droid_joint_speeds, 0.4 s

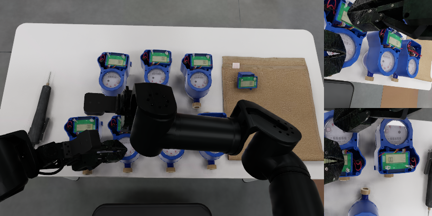R joints -61 -10 77 -108 2 87 58, 378 96 131, 4 27 -96, 100 2 5, 0. L joints -21 75 -53 -136 41 31 -16, 299 95 116, 21 -68 -70, -96 -28 -1, 0. Camera 146 1 958, 33 -2 -94, 1 -100 3

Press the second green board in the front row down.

[0.02, -0.02, 0.00, 0.01, 0.00, -0.04, 0.00, 1.00, 0.00, 0.00, 0.00, 0.00, 0.00, 0.00, 0.00, 1.00]
